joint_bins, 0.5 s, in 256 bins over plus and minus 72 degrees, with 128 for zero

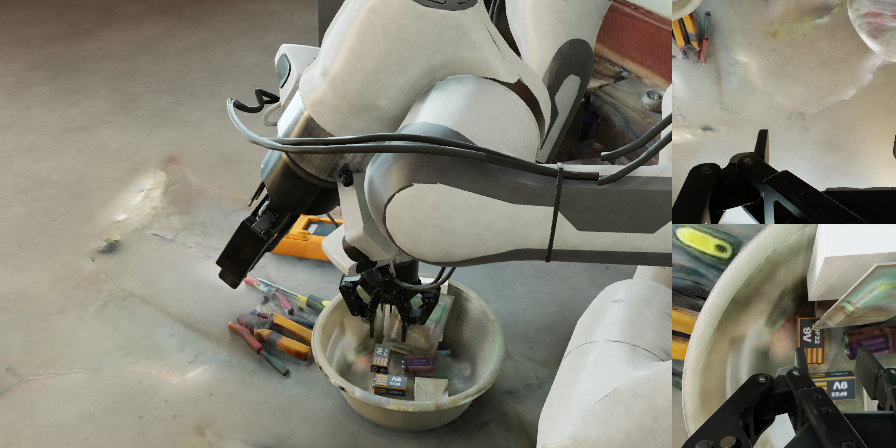R joints 25 6 15 -147 -12 151 -57, 335 23 72, 2 -9 -100, -96 -29 1, 41. L joints 2 -64 9 -160 2 125 5, 346 319 402, 49 -1 -87, -2 100 -3, 87. Camera -38 843 896, 40 -71 -58, -87 -49 0

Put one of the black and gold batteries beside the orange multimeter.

127 128 129 127 133 131 123 120 128 128 128 128 128 128 128 255
